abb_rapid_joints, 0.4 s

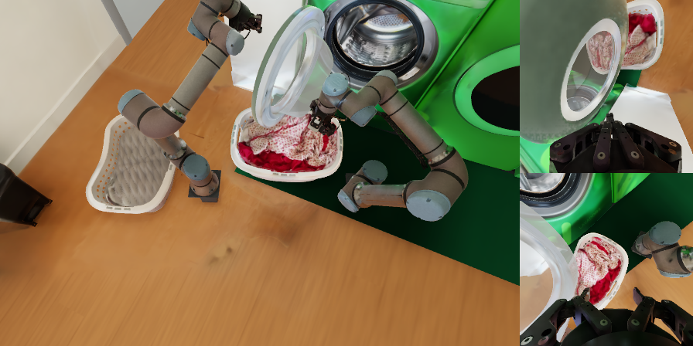R joints 138 -120 99 -75 -95 -70, 108 -135 612, 13 2 -99, -87 -47 -13, 88. L joints 50 -96 72 -101 -102 -33, 465 128 785, 31 -53 -79, 26 85 -46, 0. Camera -606 59 1699, 41 4 -91, 4 -100 -3
T_ROB_R: MoveAbsJ [138.0,-119.6,98.8,-74.9,-95.1,-69.6], vmax, fine, tool0;
T_ROB_R: g_MoveTo 87.6;
T_ROB_L: MoveAbsJ [50.0,-96.4,72.2,-101.3,-102.1,-32.7], vmax, fine, tool0;
T_ROB_L: g_MoveTo 0.3;

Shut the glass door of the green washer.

T_ROB_R: MoveAbsJ [158.9,-107.9,90.2,-74.6,-93.2,-74.1], vmax, fine, tool0;
T_ROB_L: MoveAbsJ [45.0,-87.4,60.3,-103.7,-104.3,-37.3], vmax, fine, tool0;
T_ROB_L: g_MoveTo 0.0;
